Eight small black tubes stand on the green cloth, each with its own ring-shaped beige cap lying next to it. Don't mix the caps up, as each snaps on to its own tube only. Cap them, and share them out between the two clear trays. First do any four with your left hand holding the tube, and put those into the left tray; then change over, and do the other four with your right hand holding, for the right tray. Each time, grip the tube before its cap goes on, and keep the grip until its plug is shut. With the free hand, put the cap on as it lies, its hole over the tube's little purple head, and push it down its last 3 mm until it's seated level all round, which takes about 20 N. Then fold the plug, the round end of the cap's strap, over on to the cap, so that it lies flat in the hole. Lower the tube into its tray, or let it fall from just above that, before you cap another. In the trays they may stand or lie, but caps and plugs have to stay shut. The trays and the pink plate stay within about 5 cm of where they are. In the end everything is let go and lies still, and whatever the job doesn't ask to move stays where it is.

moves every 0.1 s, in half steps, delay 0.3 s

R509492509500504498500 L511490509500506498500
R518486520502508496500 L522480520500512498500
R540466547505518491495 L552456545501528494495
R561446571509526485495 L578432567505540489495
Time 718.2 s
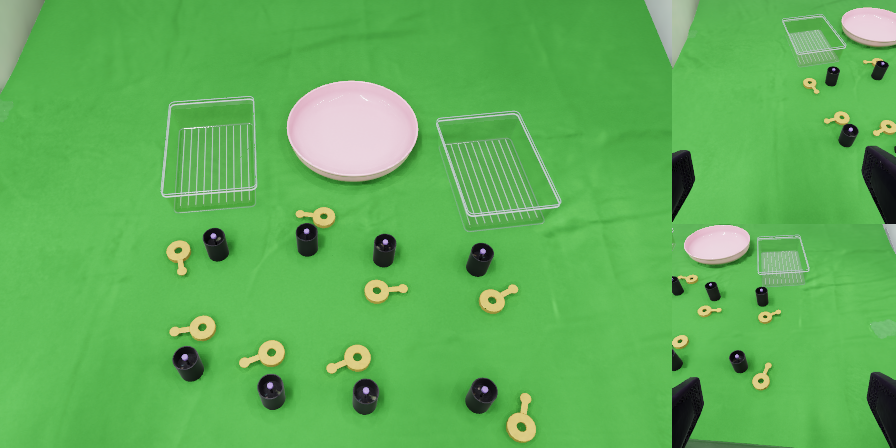C555 R571612273494554584600499507100 L423612282506550587600502492100

R573430596514528479493 L600418587507546483493
R576420612516528474495 L611414598506546479495
R566420625518520472493 L618422606506542477493
R554422632519512470495 L620430608506536477495
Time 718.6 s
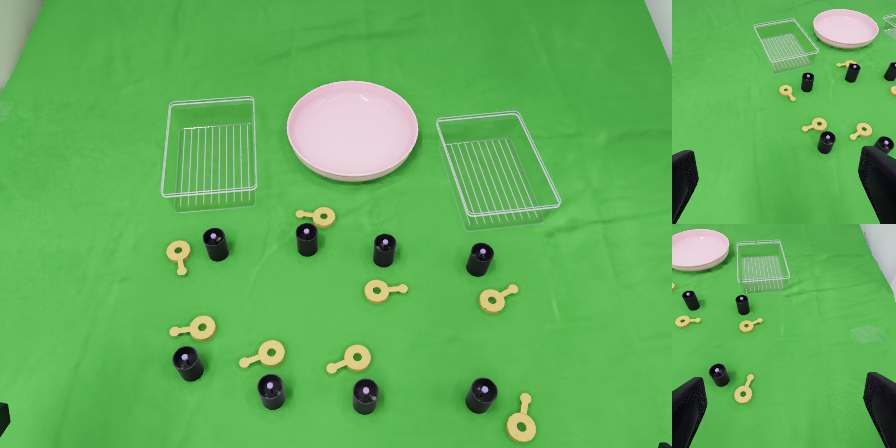C555 R577608280504554584600495498094 L431607289520551584597499477094

R537434639519502468493 L622448609504530478493
R523442643519496468495 L625458611504524478495
R501460646515486470493 L625480611502518482493
R480472650514476473494 L624494609501514484495
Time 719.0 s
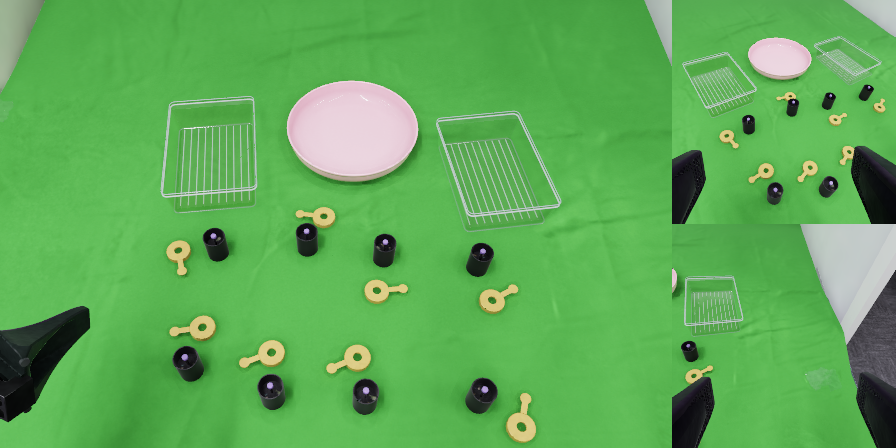C555 R587598300521546586597480487085 L450597305545547576588490455086

R459496646508468479493 L624518605499508486493
R447514641505462484495 L624534601497504490495
R433538629501458488493 L619556594497498494494
R426554619497456492495 L616566586498496498500
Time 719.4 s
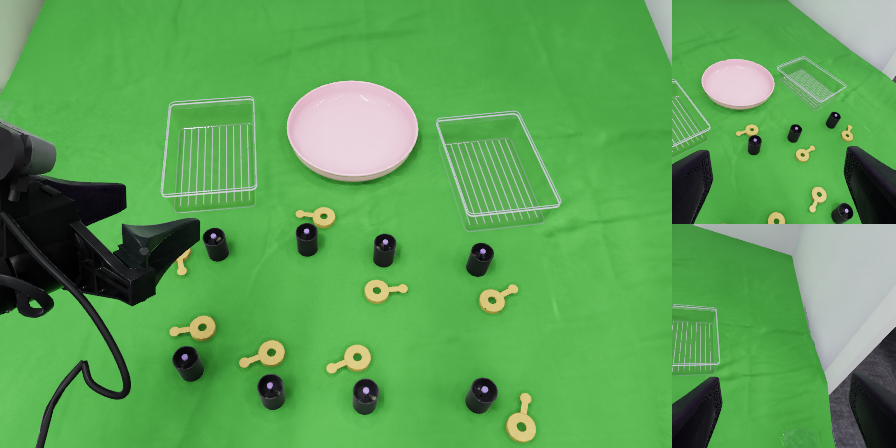C555 R589594320524538589594467489077 L467595321556544570582482446078

R419570604493454495494 L609584574498494502494
R414580590490452499500 L604598565498492504500
R410592572486450503494 L595612552499488508494
R407602557481448508500 L588620542499488514500
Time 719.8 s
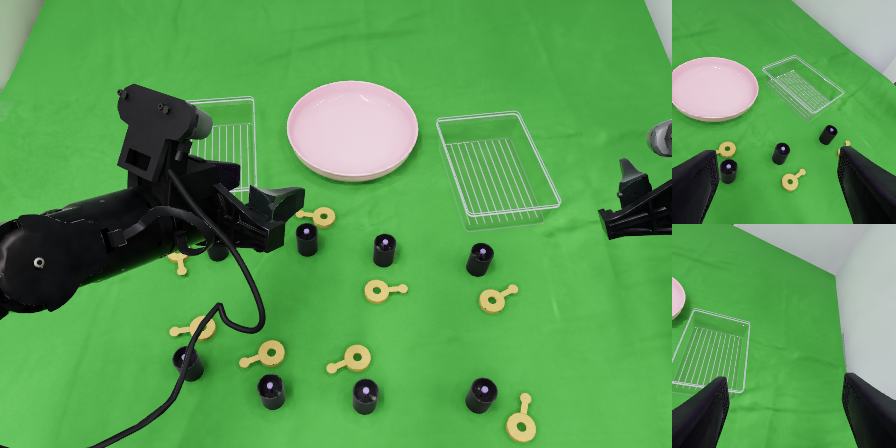C555 R579603345504540591591460513067 L489608338558546567581479445069

R407610537477450510495 L575630531502488520495
R410616522473452514500 L566638522502486522500
R416620504469454517495 L554638515504488522495
R417622491468454519500 L545636512504488524500
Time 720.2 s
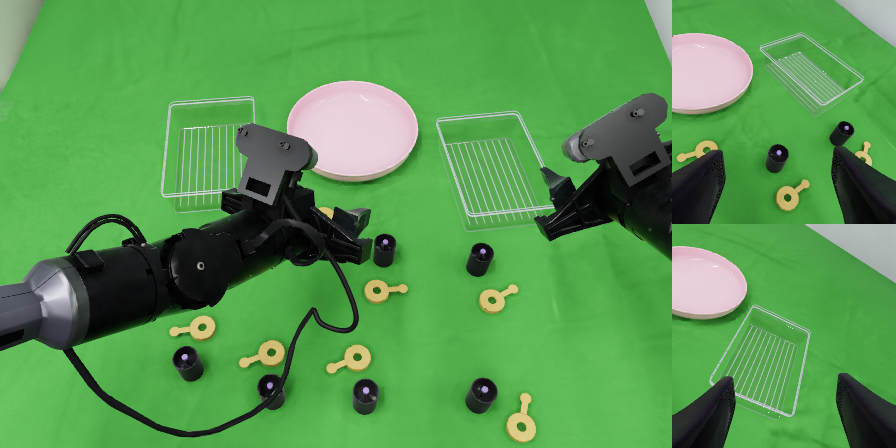C555 R565620356479549585584464541060 L504628345551552569585484449062

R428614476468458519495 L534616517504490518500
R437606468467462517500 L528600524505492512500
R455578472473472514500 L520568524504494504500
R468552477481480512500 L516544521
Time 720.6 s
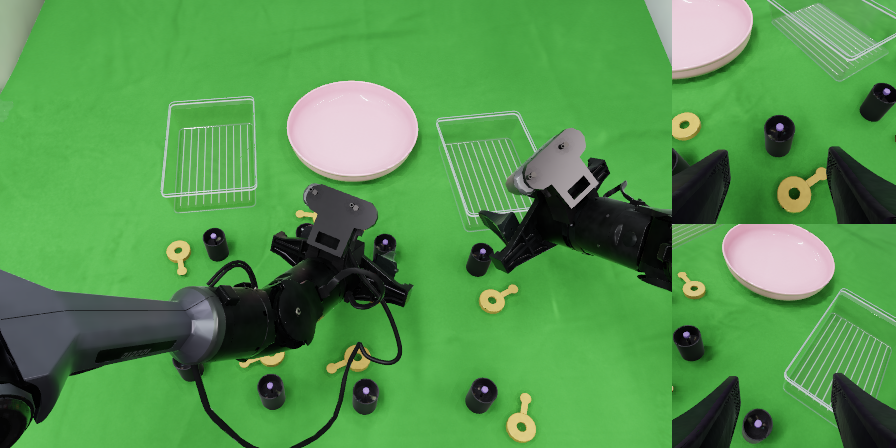C555 R552639357457558569574478564055 L512650347541557571588495453057

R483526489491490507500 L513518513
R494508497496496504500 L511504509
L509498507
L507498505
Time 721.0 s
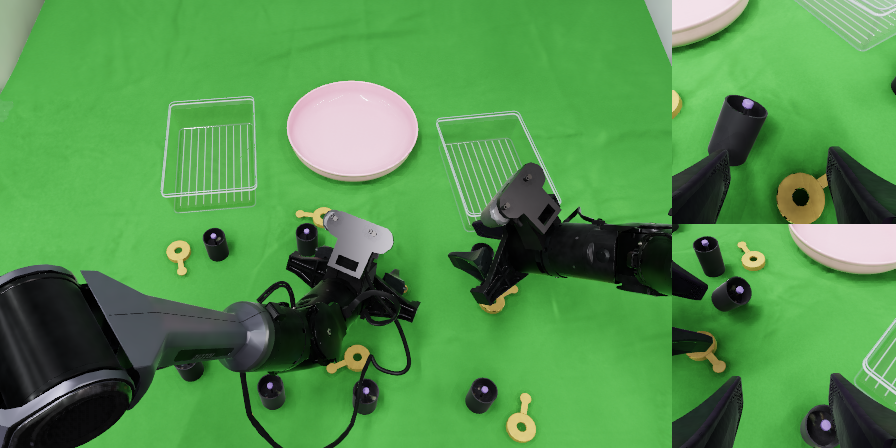C555 R543655351441564549562497579052 L515665350535559573590500457057

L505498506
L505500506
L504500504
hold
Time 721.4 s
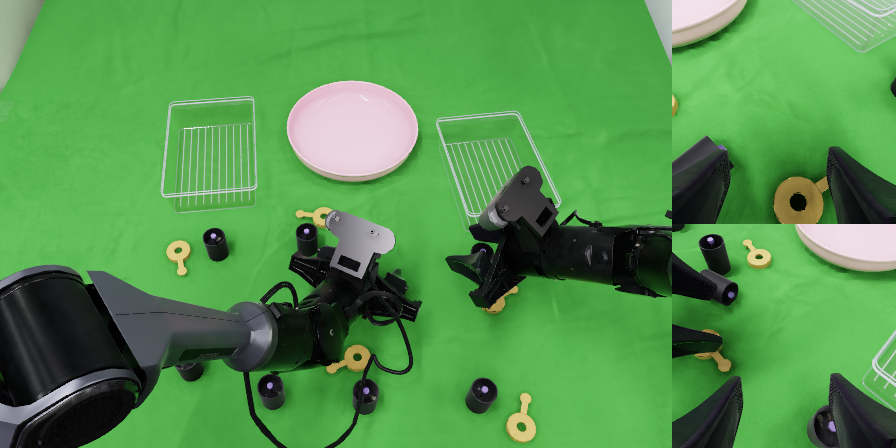C555 R542655351440564548561498579052 L515665350535559573590500457057

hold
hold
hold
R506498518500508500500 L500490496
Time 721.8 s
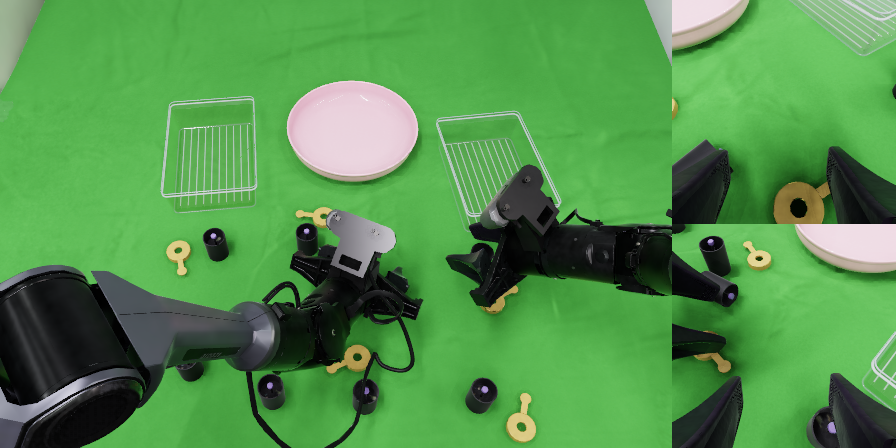C555 R542655351440564548561498579052 L515665351535558574590500457057

R511494535502516500500 L500480496
R527488572502538502500 L489460493502502500500
R539484601502558504500 L479438490504502500500
R553480616501572508500 L443438491510504503500
R557478615497580512500 L409452496515506507500
R559482599491582517500 L386472484514512505500
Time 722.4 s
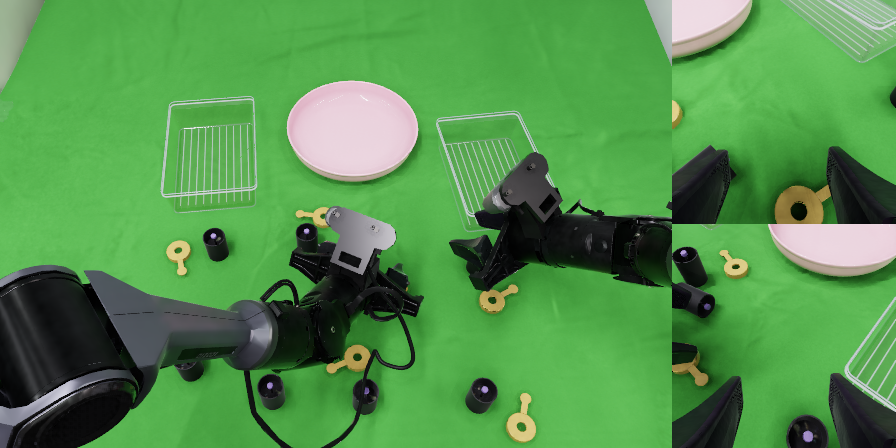C555 R545654358445563555569498572052 L515662351535557574590500457057

R558486585490582519500 L375480477516516501500
R550492566484580524500 L395488447508524495500
R545496550482578526500 L415494423501530490500
R533500531477576530500 L443498425497528488500
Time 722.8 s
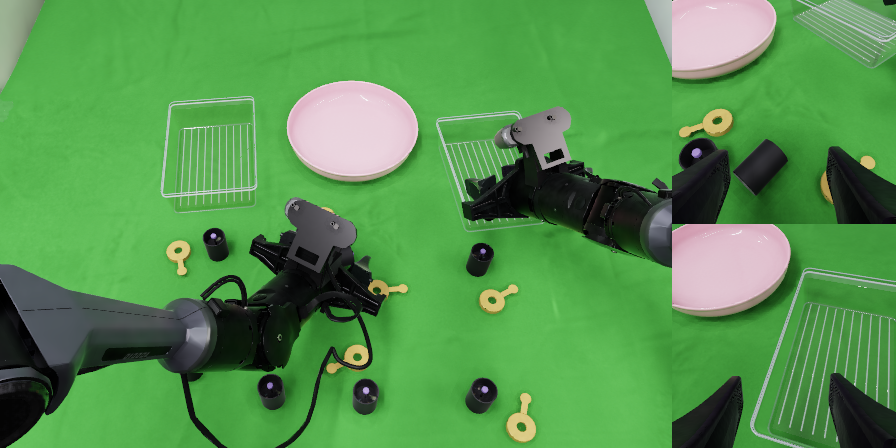C555 R554650377469560573593504537052 L502654349538552576588506452057

R524502518475572532500 L464500433493522491500
R506504499469568537500 L480496460495512492500
R491504487466564541500 L488496481
R467510473460558544500 L489496493
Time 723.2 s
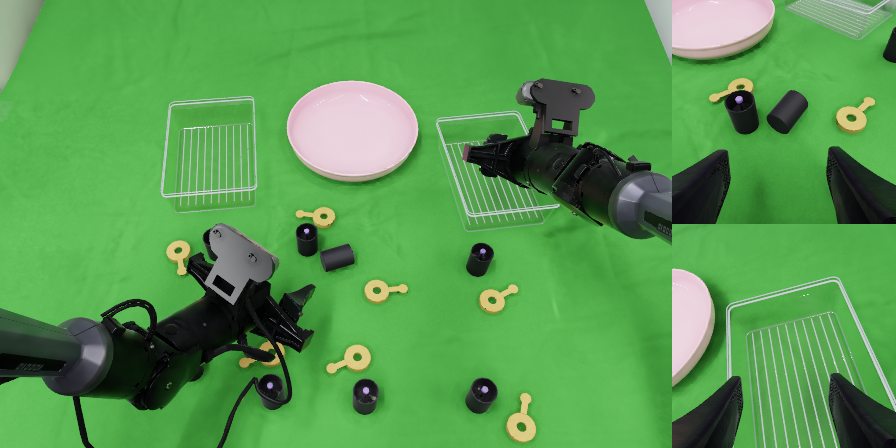C555 R562649386493564576598519493052 L488654338551550570580503440057

R448514463458554546500 L490496497
R425522449452548551500 L490498497
R410524440451544553500 L490498497
R391526432445538553500 L492498499
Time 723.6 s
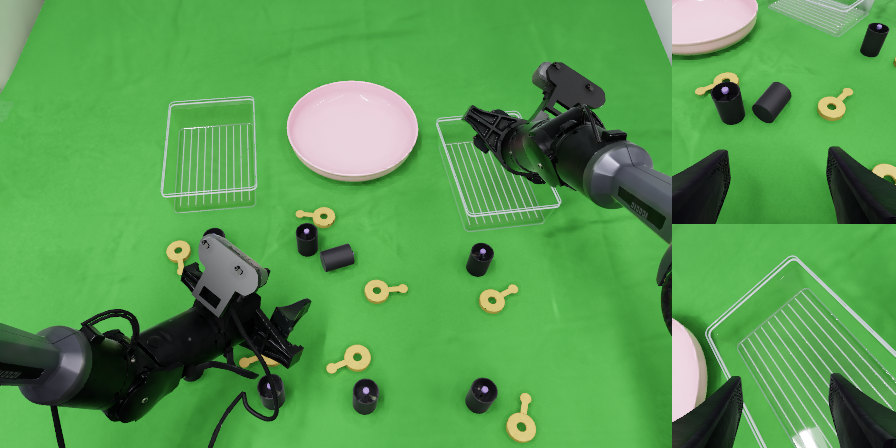C555 R561649386503576565582535454052 L488654335555549567577500436057

R377524425443534553500 L494500499
R362520414439526554500 L496500500
R351518407439520556500
R349514403439512554500
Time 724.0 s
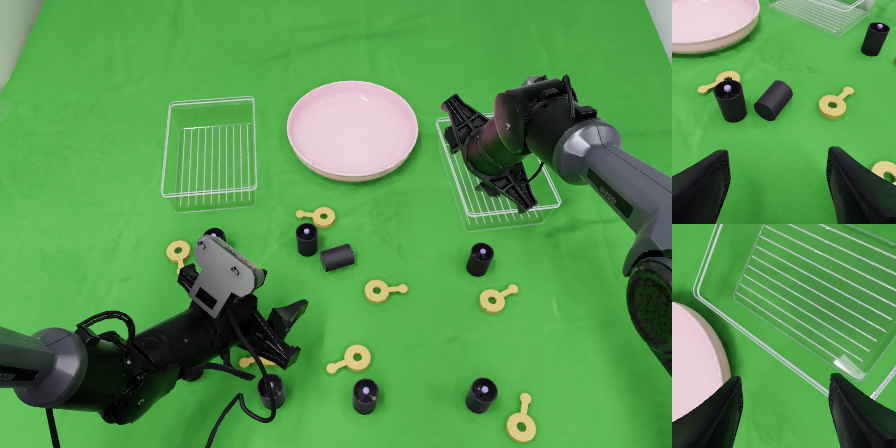C555 R549652379495588547558541429052 L487653335555550567577500436057

R349510403440506552500
R374518417449500541500
R397526431459496530500
R434530454471496517500
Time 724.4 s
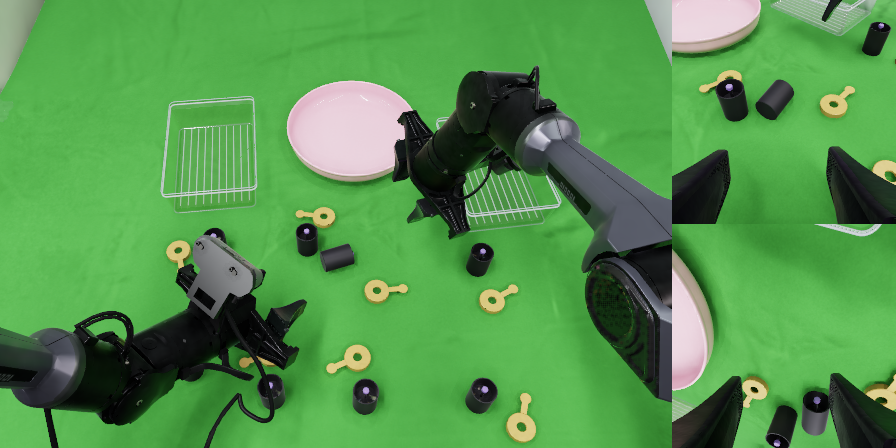C555 R527655368472594521535530411052 L487653335555550567577500437057

R459530470481496508500
R478516478488496503500
R486504483492496503500
R488496483494496503500
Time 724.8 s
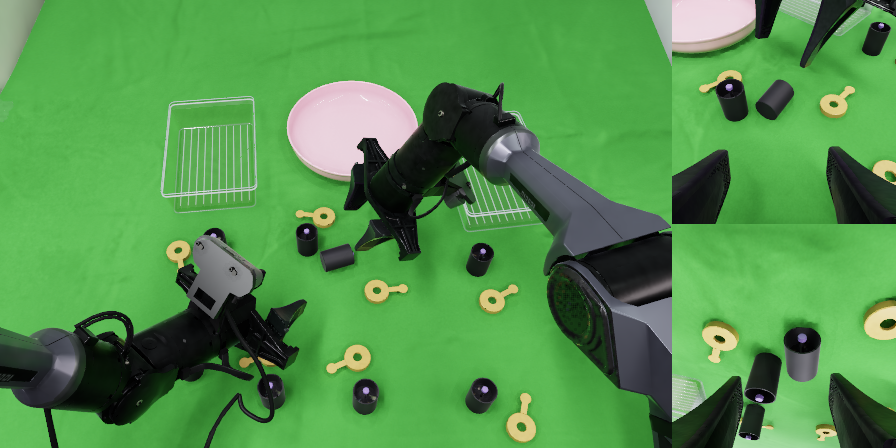C555 R510660358455589501529515405052 L487653335555550567577500437057

R488494483496496502500
R488494483494496503500
R488494483494496503500
R491496485
R493496491
R498496496
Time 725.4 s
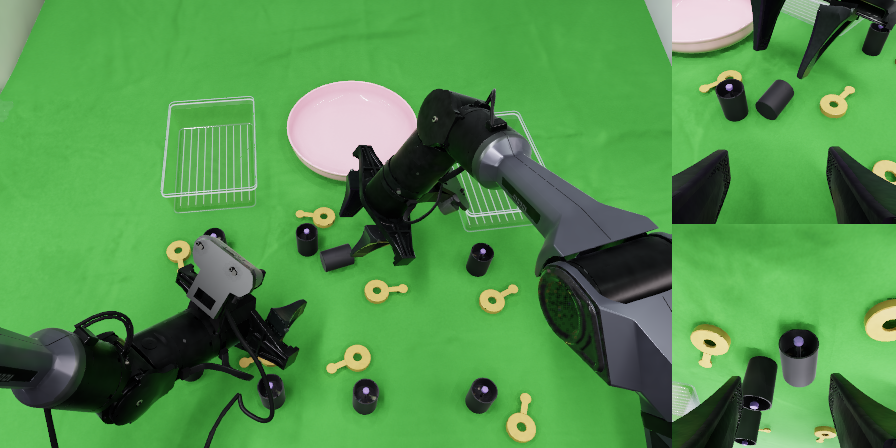C555 R509662357455589498529513405052 L487653335555550567577500437057

hold
hold
hold
hold
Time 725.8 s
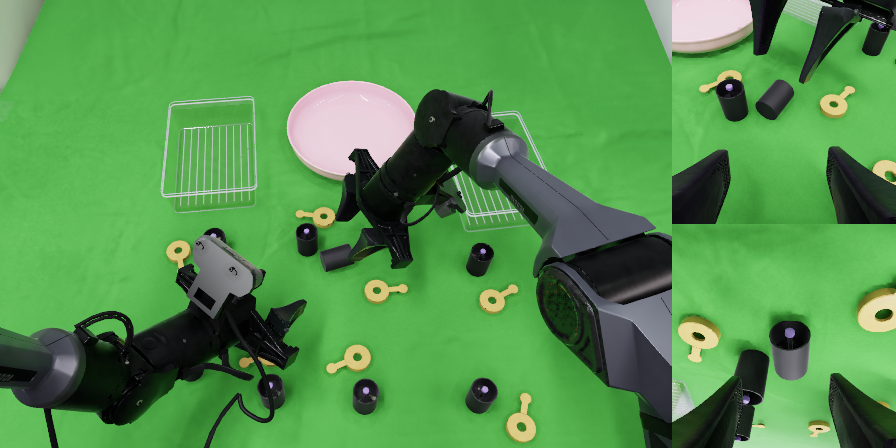C555 R507662356454589496530511405052 L487653335555550567577500437057

R496506500502498500500
R490512501
R482528498502496500495
R476544498502494500495
R480554500502494498500
R484556503
R492542505
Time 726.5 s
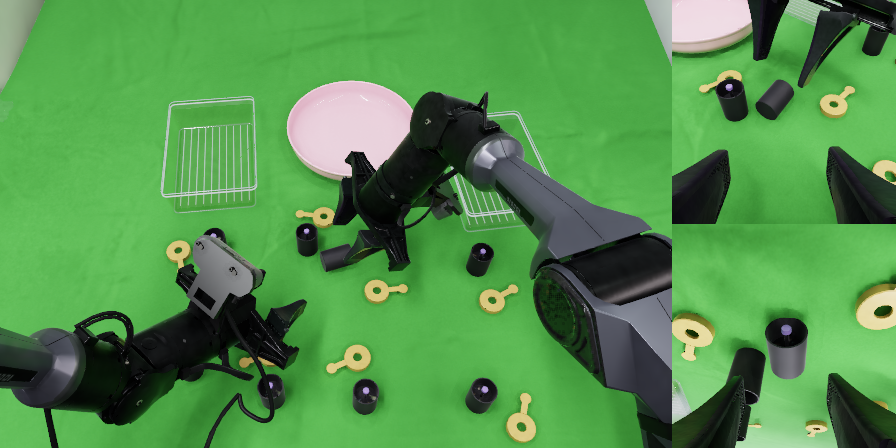C555 R506663355454589494532510406048 L487653335555550567577500437057

R497530506
R499520506
R500518502
R500516500500498500466
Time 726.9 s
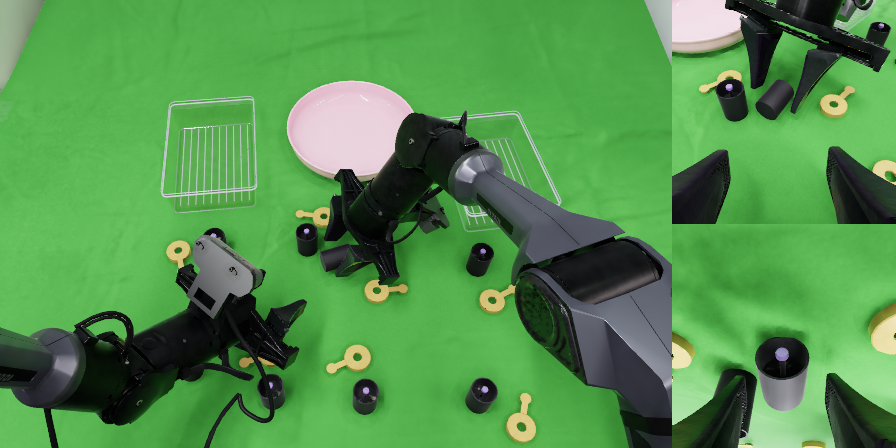C555 R504670354455589493533510406047 L487653335555550567577500437057

R500514500500498500466
R502514500500500500481
R502514502500500500487
R504502502500500500487
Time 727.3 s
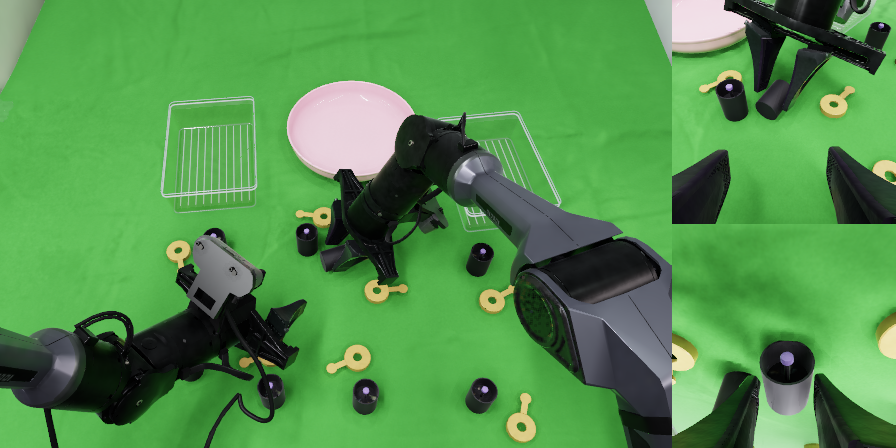C555 R503670355455589494534511406030 L487653335555550567577500437057

R506488501500500500488
R512466501506500495490
R516446501509498491490
R520442502524494482490
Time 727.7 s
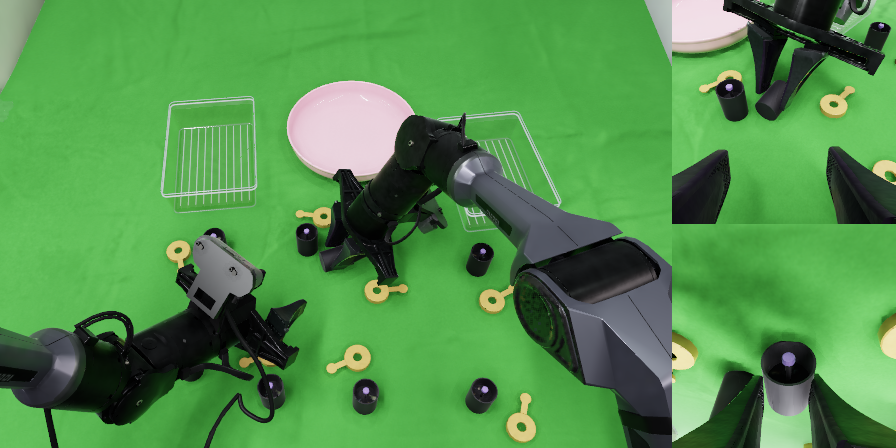C555 R503670355454589494534511407026 L487653335555550567577500437057

R522446500538488472490
R514458497551480465490
R508464503563474464490
R507464507565466464490
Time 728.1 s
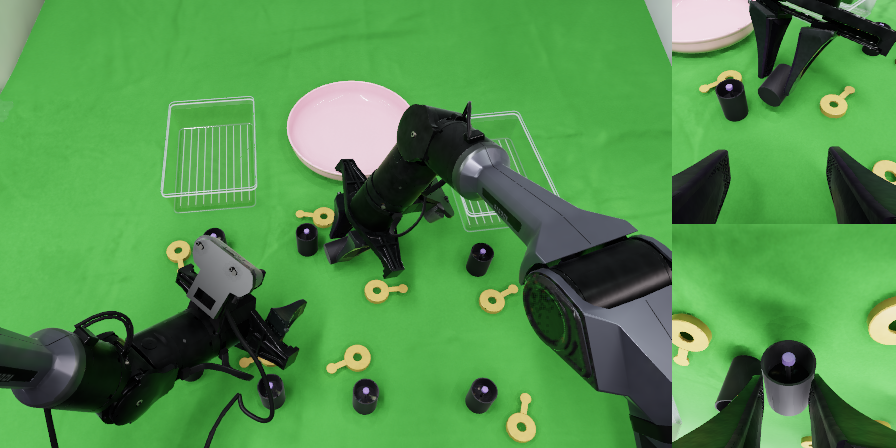C555 R505665355459591499537516408026 L487653335555550567577500437057

R509462511565462466490
R509464513563456466490
R511468515561452468490
R501470510556446471490
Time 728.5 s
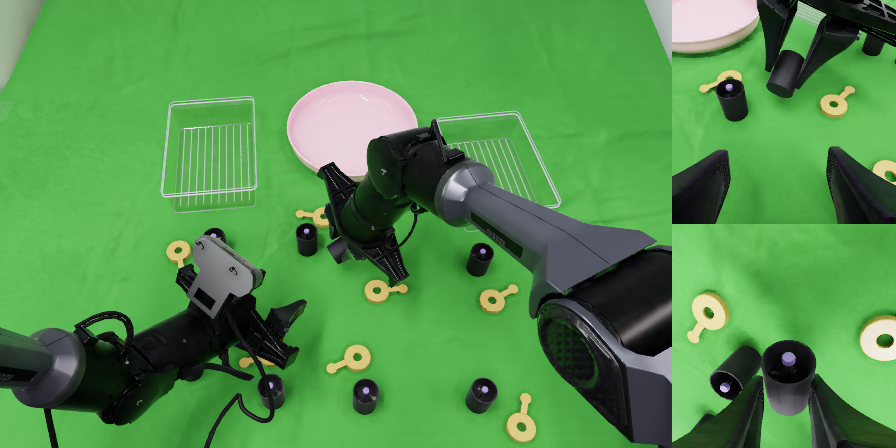C555 R506661353476594522557532424026 L487653335555550567577500437057

R490470503552442475490
R480474496547436482490
R471480491543428486490
R473484490543426488490
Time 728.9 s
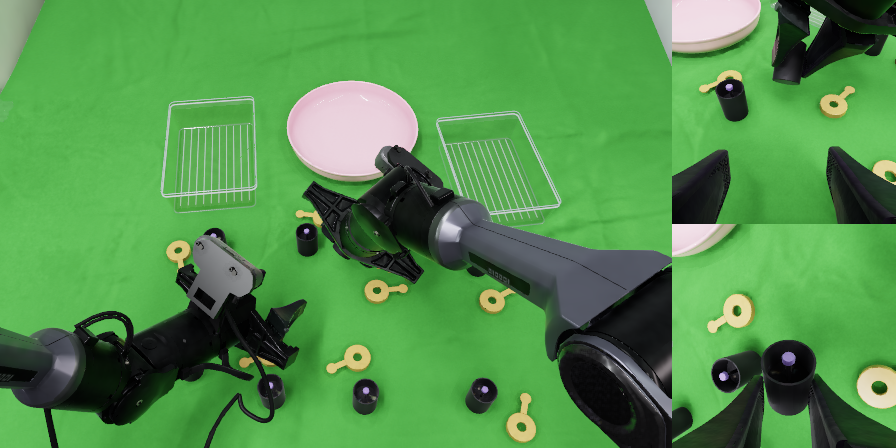C555 R508659354483588545580539454026 L487653335555550567577500437057

R477484494545426490490
R486478499551430491490
R499472508555436491490
R508468519561440488490
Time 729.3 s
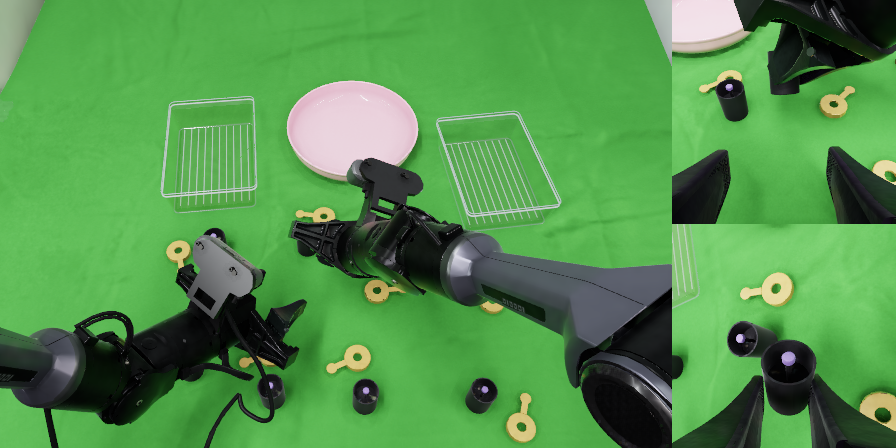C555 R504659352470579553593537497026 L487653335555550567577500437057

R511466527565446488490
R506470526562444492490
R500482518558438493490
R493502495548434496490
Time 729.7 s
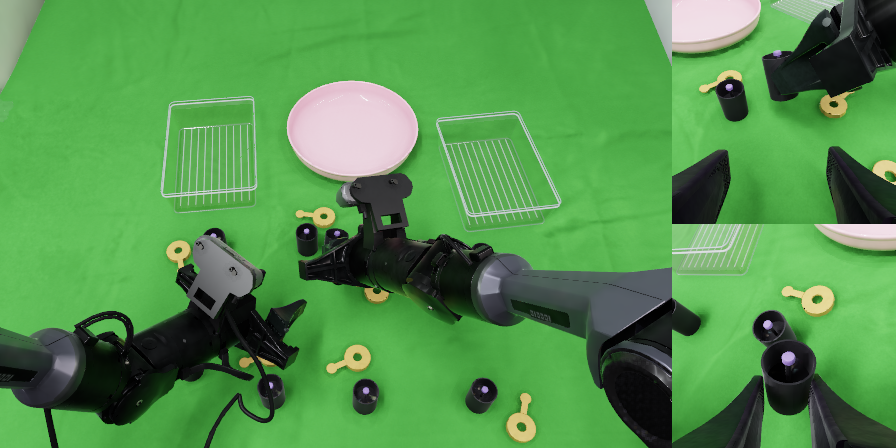C555 R504658352453566559588526540026 L487653335555550567577500437057

R490516475540434496490
R489528467528446499490
R491536467520458502490
R496532478510474503490
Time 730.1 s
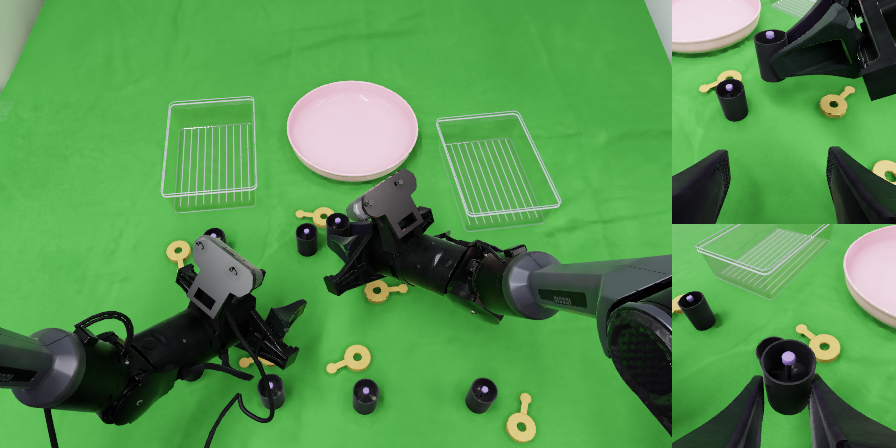C555 R504656355436550558570507571026 L487653335555550567577500437057

R499526488506486503490
R499512494502494502490
hold
R500494500
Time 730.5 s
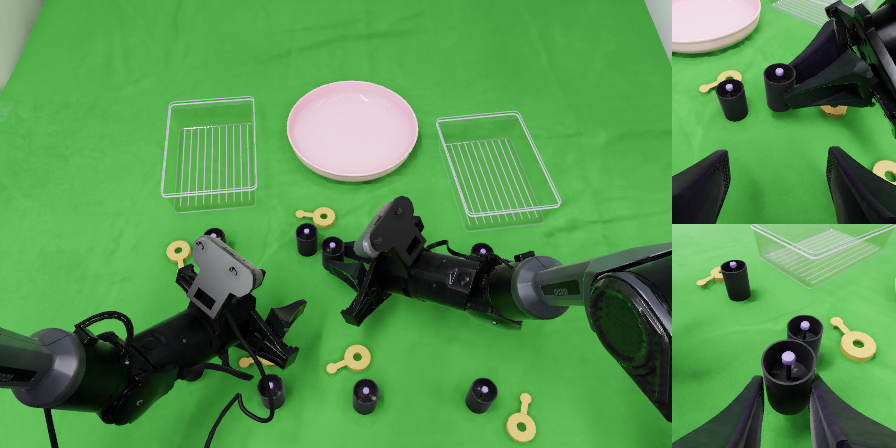C555 R502663351424545547553500585026 L487653335555550567577500437057

R500492500
R500492500
R502494502
R502496502
hold
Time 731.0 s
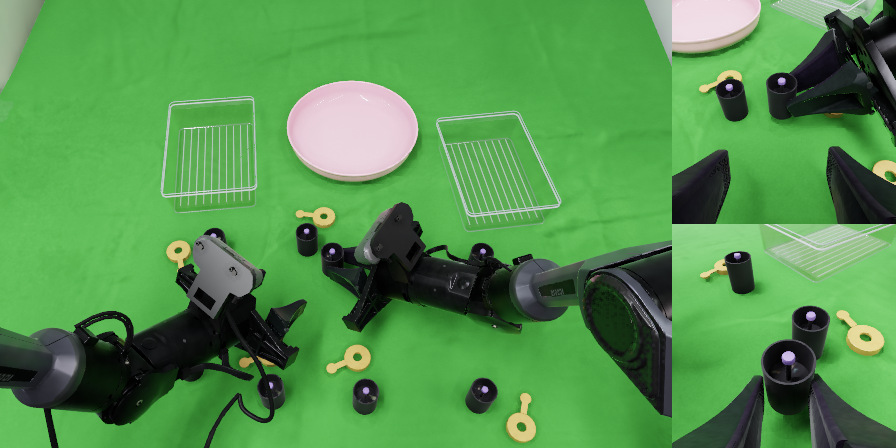C555 R502664351423545546551500586026 L487653335555550567577500437057

hold
hold
hold
R502502498
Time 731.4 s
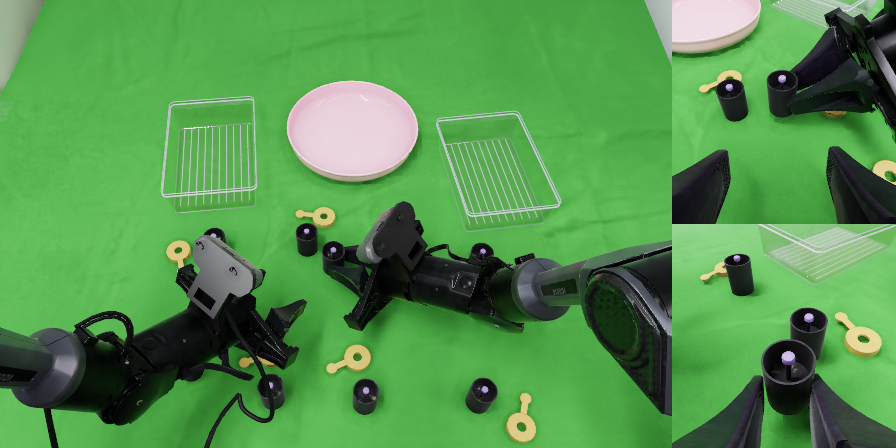C555 R503664351423544546551500586026 L487653335555550567577500437057

R502506496
R505516491
R507526487498500498490
R507532489
R507532493
R506524495
R506518497
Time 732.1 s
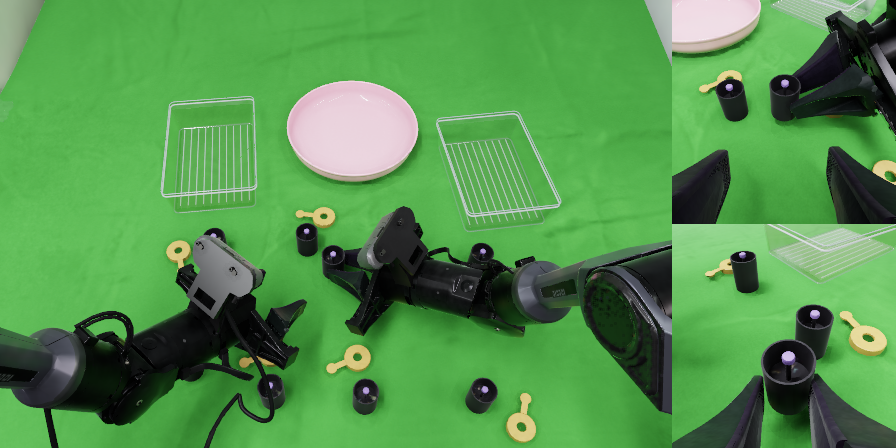C555 R503665350422543545550499587026 L487653335555550567577500437057

R504514498
R504510498
R504508498496502500525
R504508498496502500525
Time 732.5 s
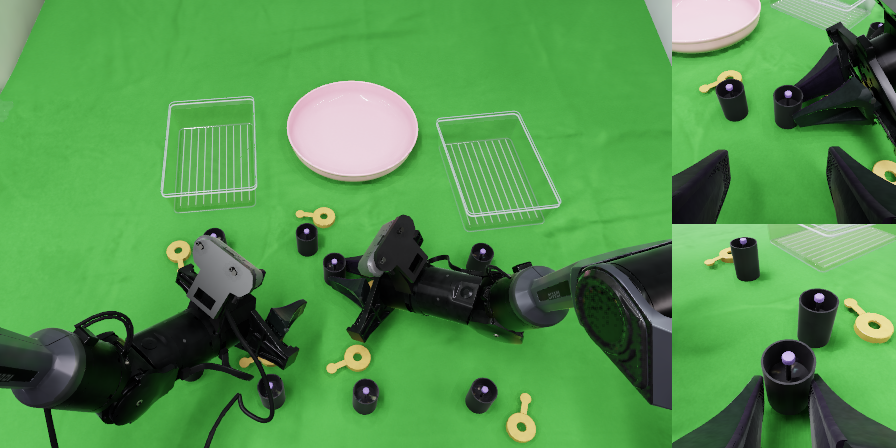C555 R503668349422544545549499587026 L487653335555550567577500437057

R510502495496502500516
R515494491
R529476483 L507504505
R536454477498498498500 L513510511
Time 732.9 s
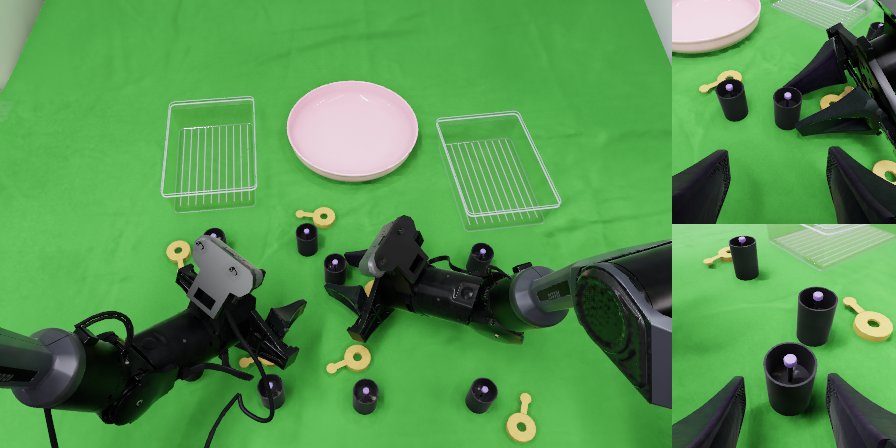C555 R503668349422544545550499587049 L487653335555550567577500437057

R542440472495492492500 L528524522500502500500
R541438470491486489500 L541540534502504500500
R554452475486488477500 L550550538
R565466482485490467500 L553554535502506500500
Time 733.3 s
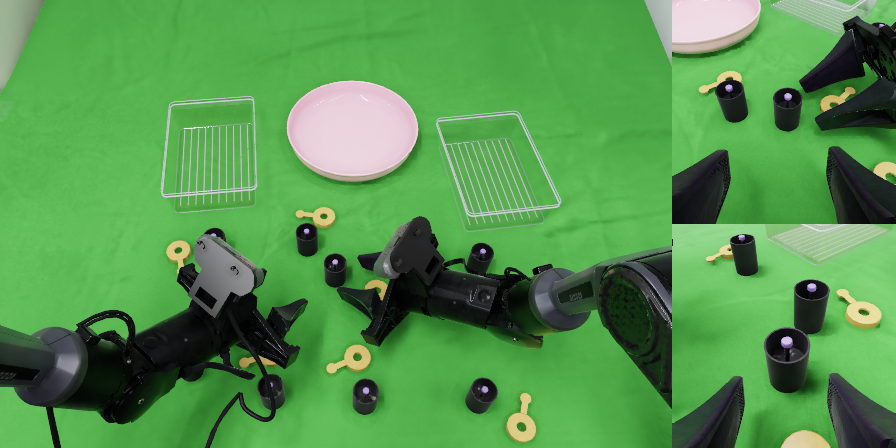C555 R508665346423545544550501587050 L487654335555549567577500437057

R560478495489496467500 L544544524
R551482507495500472500 L534534517
R533486511500502482500 L521520508
R519490512503504490500 L516510503
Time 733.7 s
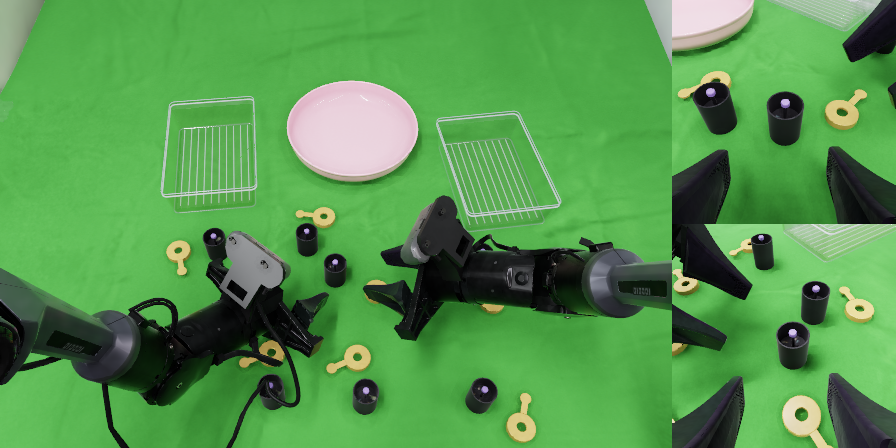C555 R516657342425556535543502590050 L494662341556549567577500436057

R509492513503504494500 L512506499
R507490513504504496500 L510506499
R505490514506502497500 L510506497
R505490514506502497500 L510506497
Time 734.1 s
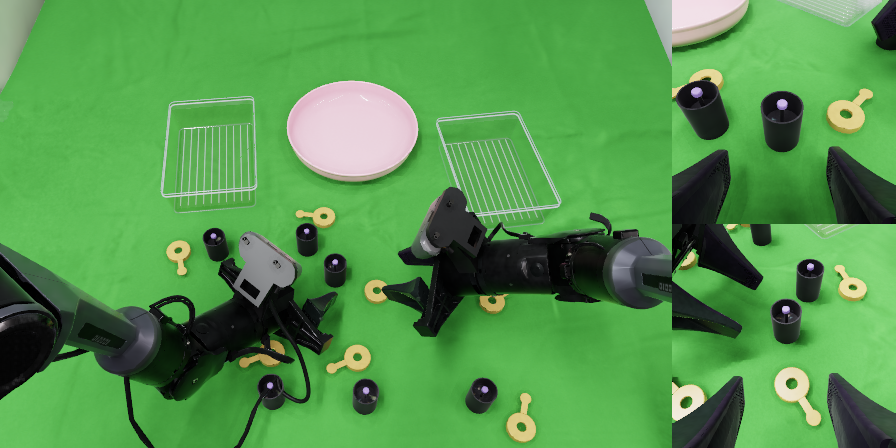C555 R521656341429563532542501591050 L496664343556549567577500436057

R505490512 L508504499
R505494508 L504502500
R502496504
hold
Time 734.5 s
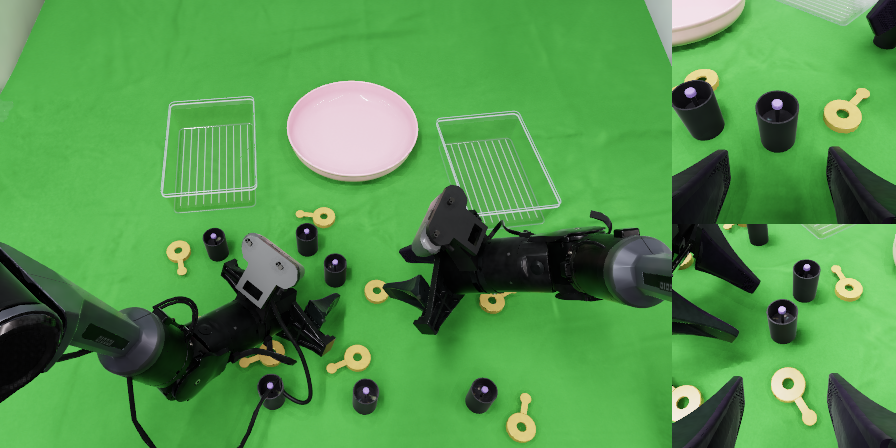C555 R521656342430563533543500590050 L497665343557549566576500435057

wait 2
R498506502 L507504505
R496512502 L511508513
R490528505 L520520524498500502493
R487546507 L527530532498500502493
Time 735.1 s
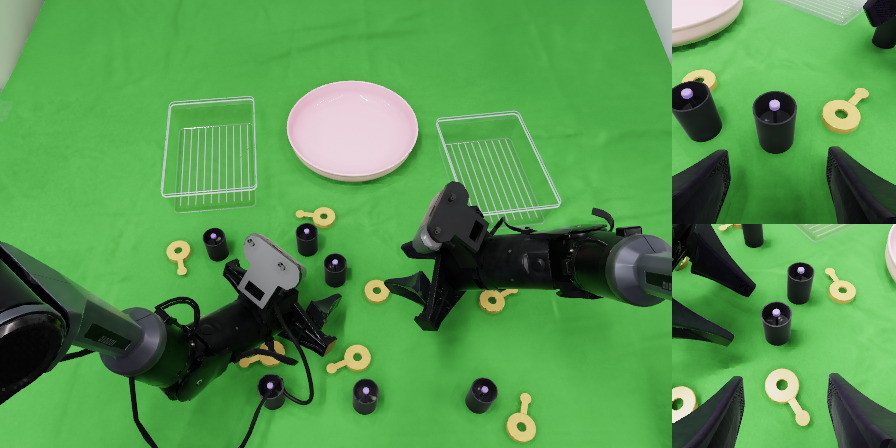C555 R521655343431563534543499590050 L497665343557549566576500435057

R483558508 L522540526496500504493
R482562506496498498500 L516546519494500505500
R482550502 L507538509494500505500
R486538499 L502530504494500505500
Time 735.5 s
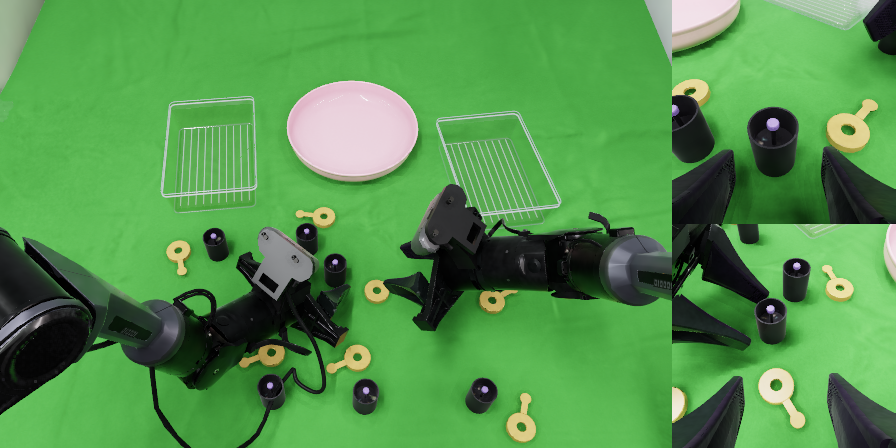C555 R521658344431563535544498590050 L501668347557548567576501435049

R488524497 L498518500494498503495
R490516497 L496512498496498502495
R491512495 L494512497494498503468
R491512495 L494512497494500503470
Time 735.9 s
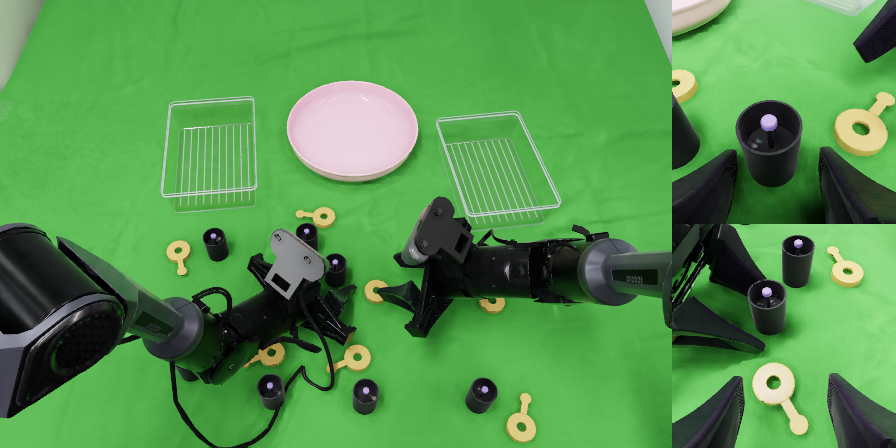C555 R520664345431564534543498590050 L503672349557549566575501434047

R491512495 L494514497494498503485
R493510495 L492514497496498504487
R496506496 L492498497496498502487
L491482495496500502487
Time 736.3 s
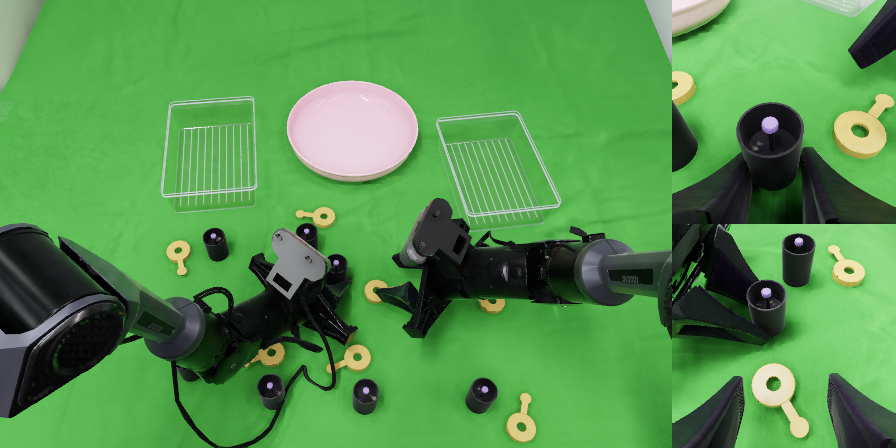C555 R519665345431564534543498590050 L504672350557549566575501434027

L487446489
L485410485500502500490
L488400475512514497490
L491406465522528496490
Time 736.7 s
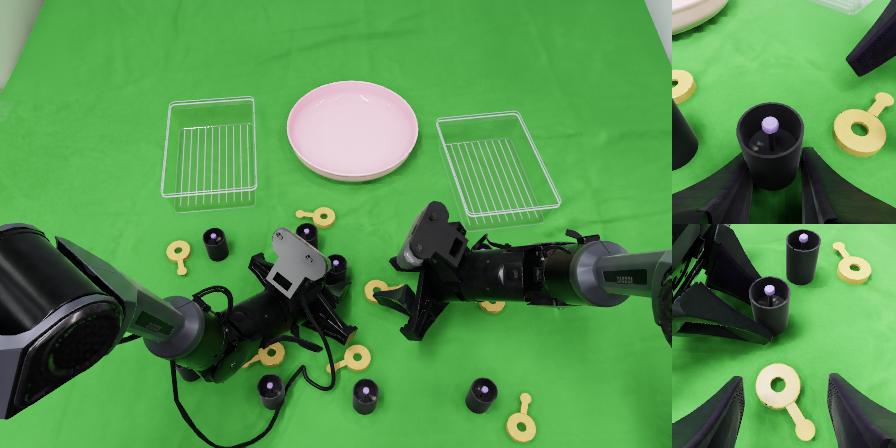C555 R519666345431564534543499590050 L503672349556551565575501434026

L500438434526548496490
L510456411529564489490
L515464382522572482490
L516464362516576476490
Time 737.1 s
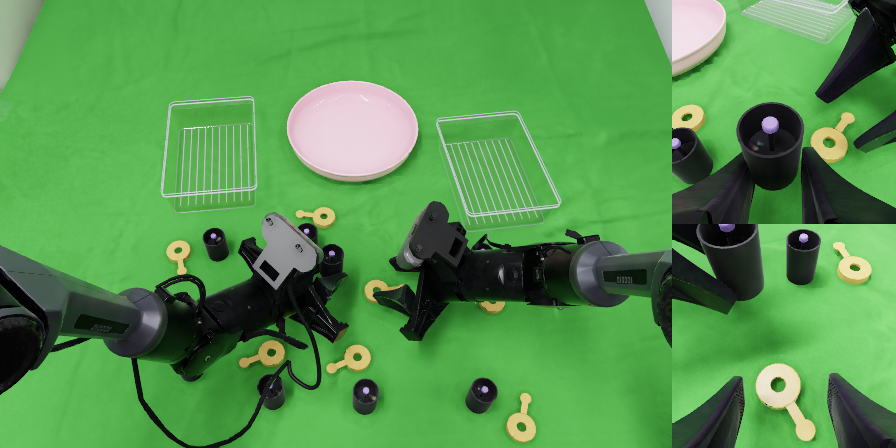C555 R519666345431564534543499590050 L502660345561549563570504429026

L509466381506560477490
L505468405502544480490
L501474446501524486490
L500478474499510490490
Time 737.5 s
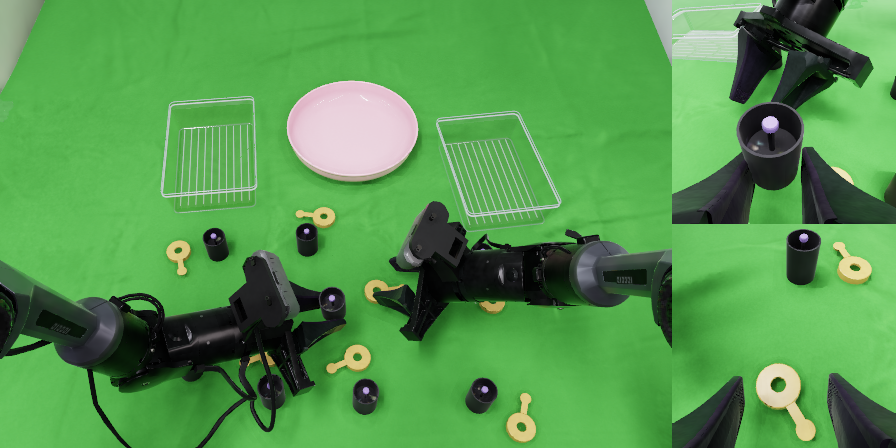C555 R519666345431564534543499590050 L504656327585538537536510407026

L497484490499502494490
L498486496
L498484496
L498484496
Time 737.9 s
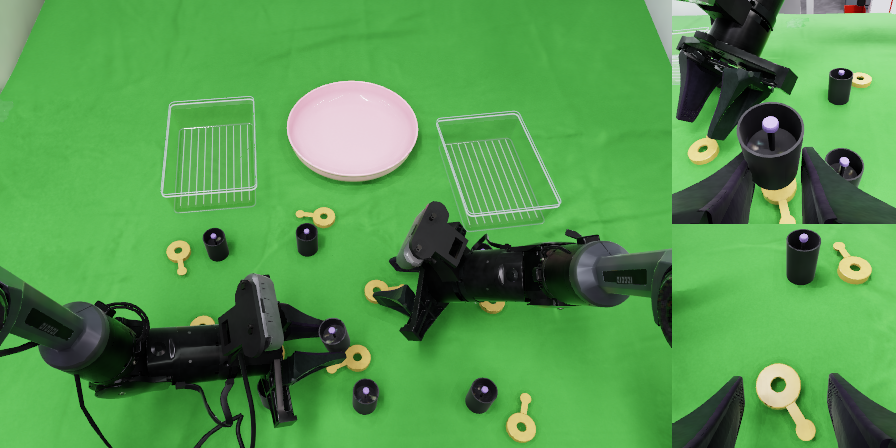C555 R519666345431564534543499590050 L504654318591533524522508403026

L498486498
L500490498
L500496500
hold
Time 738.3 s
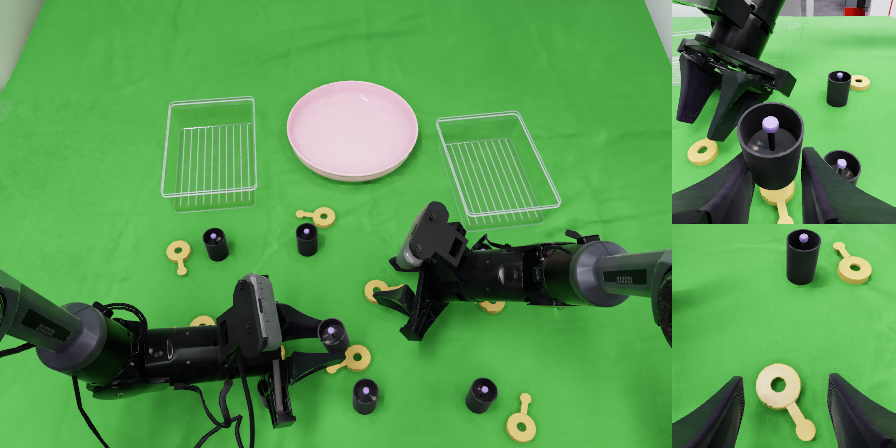C555 R519666345431564534543499590050 L504653318592532524523508403027

hold
hold
R496504500
R490510501 L500502500
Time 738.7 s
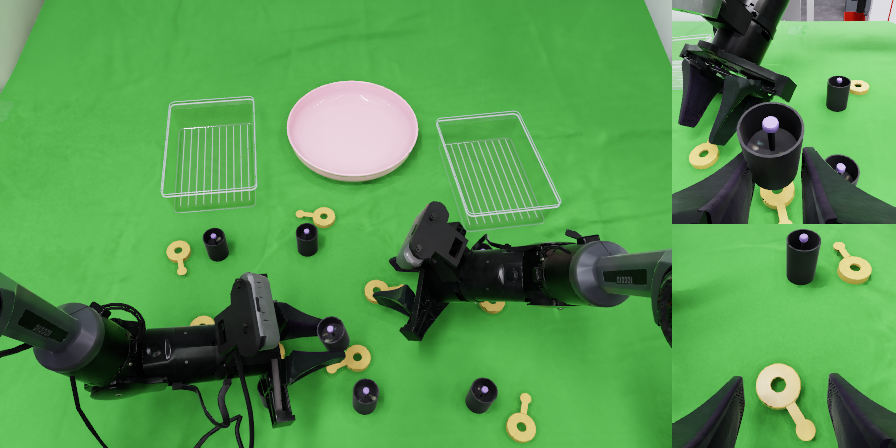C555 R519666345431564533543499590050 L504652318592531524523508403027

R484520499 L498502500500502498490
R482528500
R488530501500498498500
R496532502 L500506498
R502522504 L500506498
R503514506500500498500 L500506500
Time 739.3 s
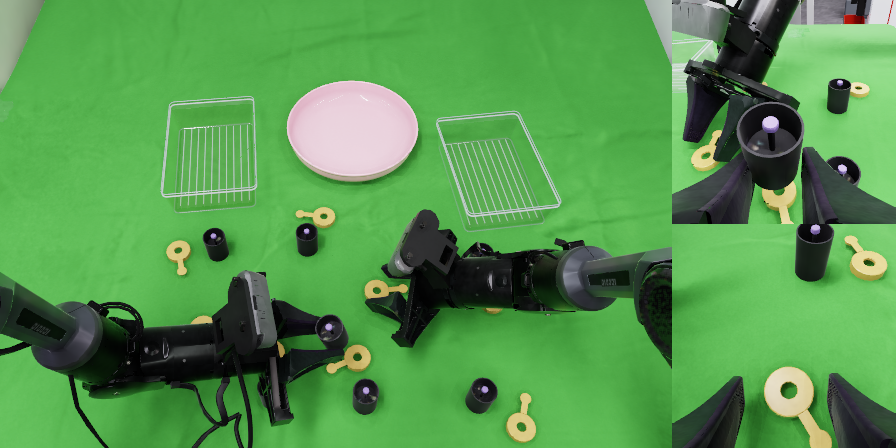C555 R516669344431564533542500591050 L504651318592530524523508403027

R502510504500500498468
R502510502498500498468
R504510502498500498482
R504510500498500498488
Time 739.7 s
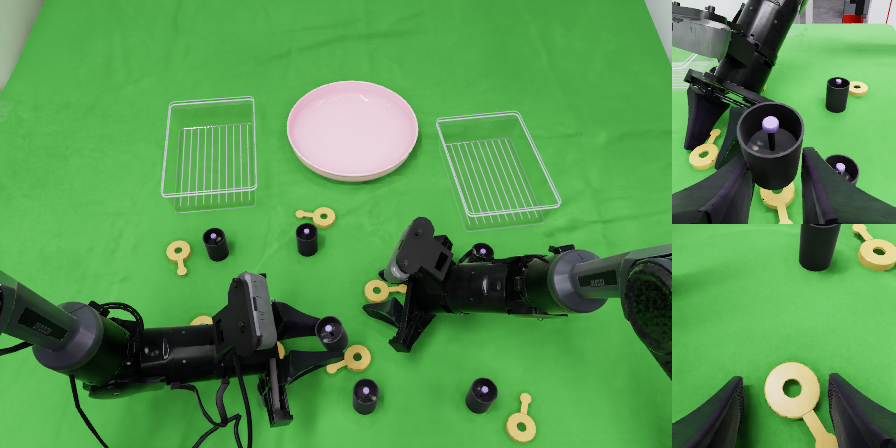C555 R515673344431564532541500591043 L504652318592530524522507403027

R508496499498500498488
R508484499500500498488
R512450499500502500490
R518418498504504500490
R528400518516512497490
